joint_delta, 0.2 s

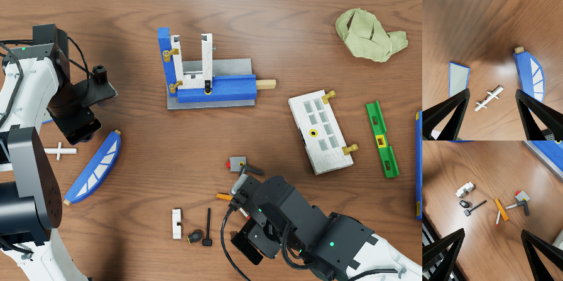R joints 49 66 32 -24 -2 -3, 180 -38 99, 33 41 -85, 78 -62 0, 91. L joints 7 117 85 -58 -2 61, 376 313 67, 0 5 -100, -79 -61 -3, 73. Camera 34 36 901, 34 0 -94, 0 -100 0

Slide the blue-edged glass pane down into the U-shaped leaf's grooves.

L484581605457442562501
